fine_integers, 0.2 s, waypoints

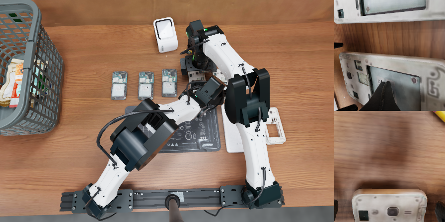R 491 -103 18, 8 1 -100, 7 -100 0, 91. L 415 -113 16, 65 -17 -74, -75 4 -66, 0. Camera 63 32 783, 32 -1 -95, -3 -100 0
49104,-10334,1790,-31329,-1166,-1296,9136,41484,-11278,1626,-17439,19501,-8417,0

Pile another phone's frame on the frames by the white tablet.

48717,-10439,1291,-31361,-1169,-1096,9182,41205,-11169,1120,-17493,19700,-8242,0
